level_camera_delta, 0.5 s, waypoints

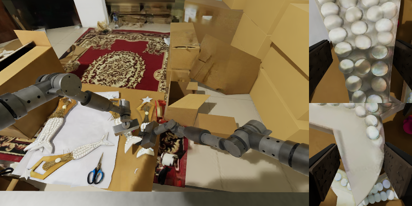R -93 859 476, -62 77 11, 18 1 98, 46. L -180 857 538, -15 93 34, 92 0 40, 65. Base. Camera 955, 1 73 69, 100 -1 0

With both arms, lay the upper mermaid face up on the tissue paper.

R500501499500500500454 L500500500500500500459 B504510516
